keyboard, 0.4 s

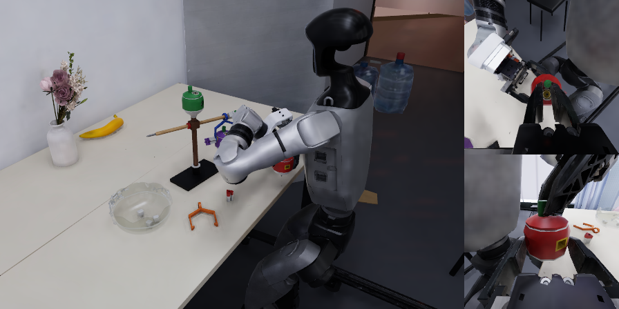R 146 640 980, -21 3 -98, -98 -1 20, 60. L 150 587 977, 65 71 26, 33 4 -94, 11. Camera 718, 0 52 85, 100 0 0

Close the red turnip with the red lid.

R> x15 L> f1 z16
